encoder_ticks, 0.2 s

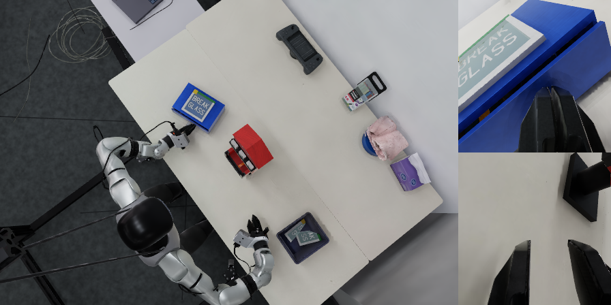R joints -30 -71 30 26 13 -56 50, 275 -178 93, 29 77 -58, 73 22 65, 24. L joints -14 70 -51 -7 -37 -10 40, 308 240 47, 96 0 -27, -13 -87 -48, 0. Camera 229 -99 1504, 9 12 -99, 80 -60 0
1711,1243,2394,2338,2196,1412,2617,24,1884,2845,1466,1969,1626,1939,2502,0

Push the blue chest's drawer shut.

1711,1243,2394,2338,2196,1412,2617,24,1878,2840,1467,1979,1626,1938,2497,0
